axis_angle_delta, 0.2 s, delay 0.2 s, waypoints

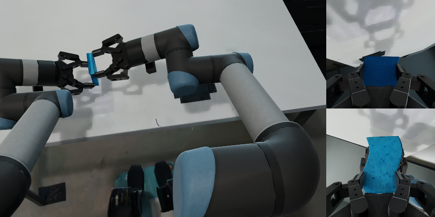R 728 116 163, 5 95 -32, -95 -6 -31, 55. L 733 150 109, 19 -87 -45, 95 4 32, 56. Camera 136 -9 856, 51 -6 -86, -12 -99 0

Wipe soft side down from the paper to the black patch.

right position: 0.0 -0.3 0.1; rotation: 0.90 -0.20 -0.39 0.1; gripper: 8.5
left position: 0.0 -0.1 -0.1; rotation: -0.12 0.90 0.42 0.1; gripper: 1.5
